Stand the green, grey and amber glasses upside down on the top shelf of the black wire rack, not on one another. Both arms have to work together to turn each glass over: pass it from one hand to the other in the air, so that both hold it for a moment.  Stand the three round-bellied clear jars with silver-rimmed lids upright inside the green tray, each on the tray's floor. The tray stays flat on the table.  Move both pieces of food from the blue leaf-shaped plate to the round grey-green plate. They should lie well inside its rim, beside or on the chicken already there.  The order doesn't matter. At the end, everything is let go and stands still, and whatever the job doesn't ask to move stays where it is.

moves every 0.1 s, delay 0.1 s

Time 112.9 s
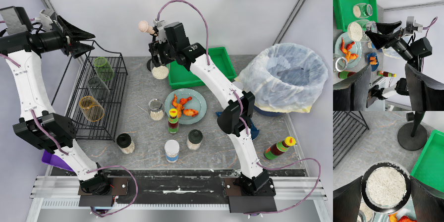C560 R490653411448550569583509556066 L433613390570530565539408501048

R527465521509503508490
R525475521508502506490
R522481520508500505490
R522485521508500504490
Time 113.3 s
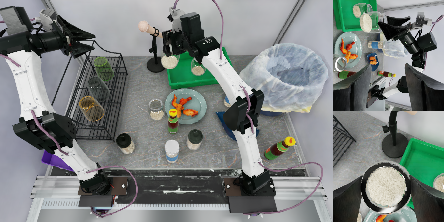C560 R503647420451544575586510550066 L433613390570530565539408501048

R523493524508499502490
R527499529508500500490
R528506533508500498490
R518508525507499497490
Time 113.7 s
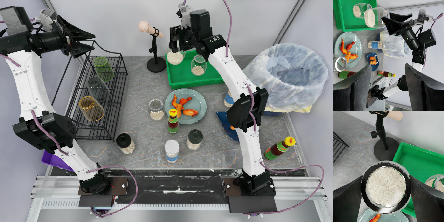C560 R511646426452541578587511548066 L433613390570530565539408501048

R510523524505499495490
R505534522504498492490
R503538522503498492490
R501549518502499493490
